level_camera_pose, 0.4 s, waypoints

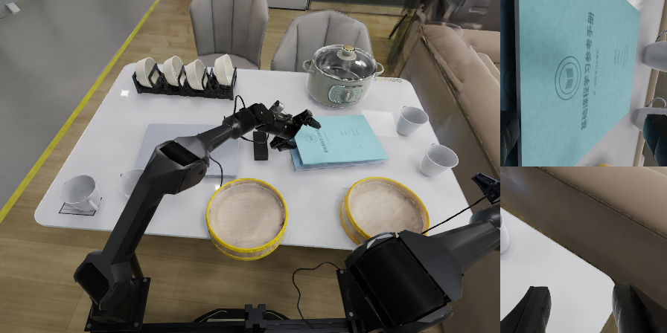R 541 480 268, 63 65 42, 55 0 -84, 40. L 180 614 589, 75 60 28, 59 -80 10, 84. Camera 695, 1 80 60, 100 -2 0
R635620317563565542555500416040 L545653397575560528559420510084

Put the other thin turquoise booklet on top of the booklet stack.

R635620317564565542555500416039 L537654397573561530562422509085
